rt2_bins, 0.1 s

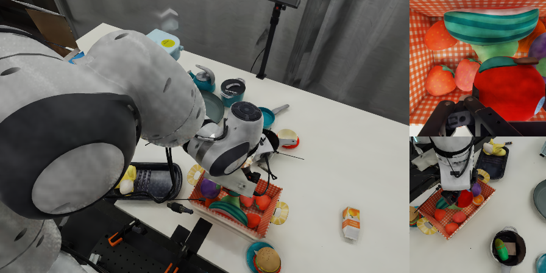R 449 -166 120, -1 -2 -100, -1 100 -2, 70. Camera 72 -255 871, 53 28 -80, 47 -89 0

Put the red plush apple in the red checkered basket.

0 128 128 123 128 128 128 171
